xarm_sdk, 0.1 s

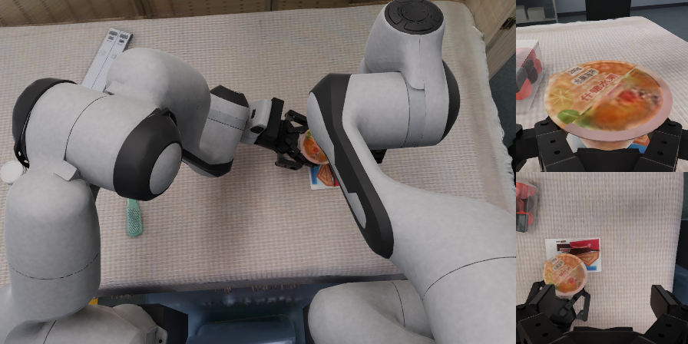R 322 -255 296, -3 -2 -100, -100 0 3, 85. L 397 -200 62, -23 -89 -39, -97 25 0, 62. Camera -24 -49 1087, 34 -1 -94, -5 -100 -1
right.set_servo_cartesian([322.1, -255.2, 296.2, 178.0, -1.0, -90.2])
right.set_gripper_position(849)
left.set_servo_cartesian([397.4, -200.5, 61.7, 179.6, -67.2, -103.9])
left.set_gripper_position(618)

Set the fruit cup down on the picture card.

left.set_servo_cartesian([396.8, -214.9, 52.5, 180.0, -68.0, -104.8])
left.set_gripper_position(222)
